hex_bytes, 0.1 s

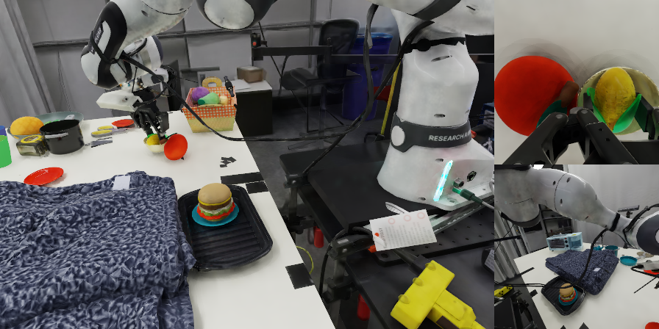R -291 370 903, 11 98 14, -86 2 50, 44. Camera 416, -2 46 89, 100 5 0

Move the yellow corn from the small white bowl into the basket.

8008008008008008007D7
